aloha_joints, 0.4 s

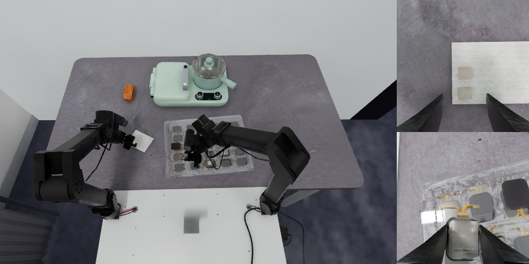R joints 45 98 57 -25 -29 -30, 204 15 67, -10 60 -79, 98 -9 -19, 33. L joints 3 82 40 -25 12 29, 299 280 44, 36 -20 -91, -48 -88 0, 44. Camera -145 -11 916, 48 -3 -88, -3 -100 2
[0.053, 1.426, 0.703, -0.434, 0.214, 0.499, 0.51, 0.794, 1.702, 0.996, -0.432, -0.501, -0.527, 0.38]

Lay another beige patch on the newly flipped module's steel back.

[0.053, 1.426, 0.703, -0.434, 0.214, 0.500, 0.52, 0.876, 1.728, 1.032, -0.499, -0.367, -0.633, 0.30]
